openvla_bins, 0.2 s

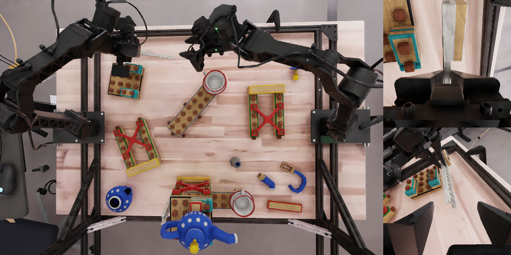R -21 -264 711, -83 -8 55, 32 -88 35, 53. L -204 -275 778, 40 -15 90, 15 -96 -23, 10. Camera 850, -5 0 -100

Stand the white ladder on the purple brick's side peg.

163 150 107 88 133 174 164 166 139 106 168 145 166 0
